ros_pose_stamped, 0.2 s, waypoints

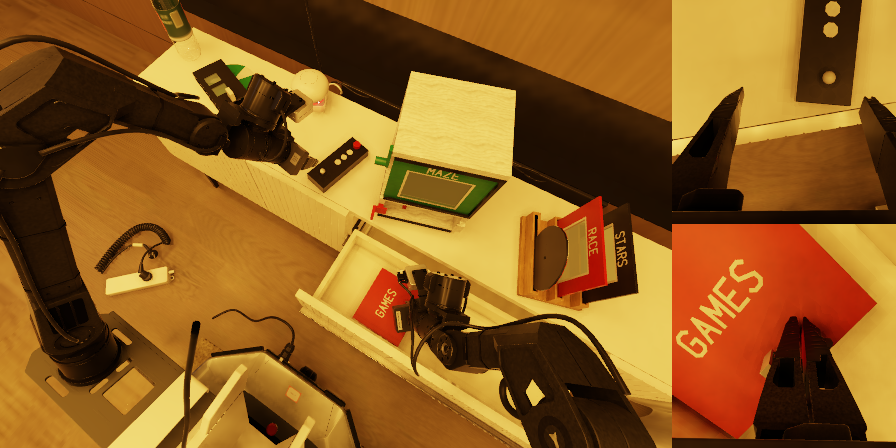R 355 -119 204, 31 25 -92, 65 -76 1, 0. L 463 235 382, 60 -10 -79, -16 -99 0, 69. Camera 183 -33 919, 32 21 -92, 54 -84 0
right_pose: {position: {x: 0.3552, y: -0.1194, z: 0.2038}, orientation: {x: -0.917, y: -0.343, z: -0.192, w: 0.066}}
right_gripper: {position: 0.0000}
left_pose: {position: {x: 0.4626, y: 0.2353, z: 0.3825}, orientation: {x: 0.944, y: -0.077, z: 0.319, w: 0.029}}
left_gripper: {position: 0.0694}

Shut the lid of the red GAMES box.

right_pose: {position: {x: 0.3410, y: -0.1244, z: 0.2367}, orientation: {x: -0.917, y: -0.347, z: -0.188, w: 0.063}}
left_pose: {position: {x: 0.4626, y: 0.2353, z: 0.3825}, orientation: {x: 0.944, y: -0.077, z: 0.319, w: 0.028}}
left_gripper: {position: 0.0695}
